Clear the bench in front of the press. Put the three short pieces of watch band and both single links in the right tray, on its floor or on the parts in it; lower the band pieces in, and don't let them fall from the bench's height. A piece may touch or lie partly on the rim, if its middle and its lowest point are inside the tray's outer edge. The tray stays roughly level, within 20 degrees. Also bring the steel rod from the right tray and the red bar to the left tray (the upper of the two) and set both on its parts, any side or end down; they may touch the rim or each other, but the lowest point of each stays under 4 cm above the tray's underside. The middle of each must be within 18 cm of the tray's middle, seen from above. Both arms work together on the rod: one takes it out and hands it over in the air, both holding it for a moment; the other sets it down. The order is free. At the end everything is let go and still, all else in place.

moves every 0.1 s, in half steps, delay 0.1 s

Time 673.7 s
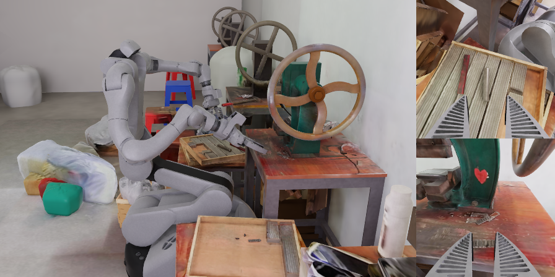C520 R559667665586548516519498402042e425654615 L514690816527591468422501438072e410589831

R498496504e503504512
R498500504
hold
hold
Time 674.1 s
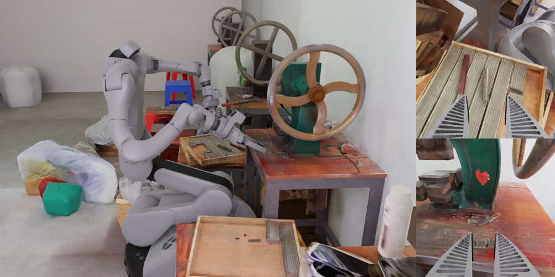C520 R559667666586548516520498402042e424655616 L514690816527591468422501438072e410589831

hold
R480508480500504500500
R460516460500506500500
R449524451500508502500
R462522466
R468530465500506502500
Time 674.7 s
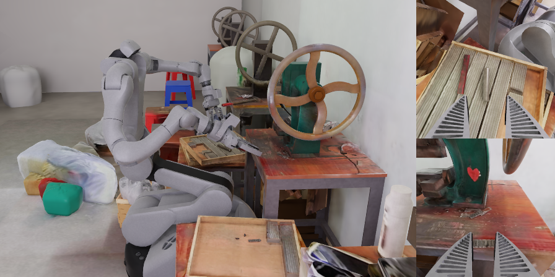C520 R552669658587548513515498401042e415655613 L514690816527591468422501438072e410589831

R469534453500508500500e436498488
R464542447500508500500
R470534467
R476538464500506502500
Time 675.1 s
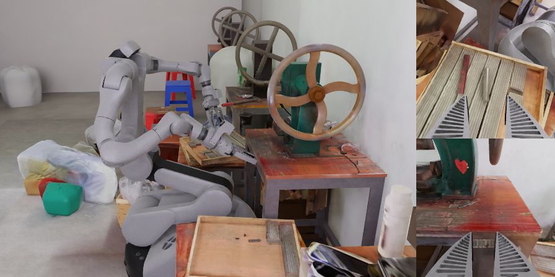C520 R546674649587548508511498401042e404654610 L514690816527591468422501438072e410589831

R479540452500508500500
R476550444500508502500
R482540460500506502500
R482540460500506502500
